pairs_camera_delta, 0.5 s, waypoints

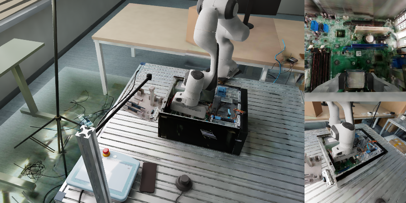R 193 91 1346, -12 81 57, -95 -27 18, 36. Camera 988, 0 -76 -65

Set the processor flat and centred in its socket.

position x=+0 y=+7 z=+8 rotation rx=+0.0 ry=+0.1 rz=-0.1 grip=-11
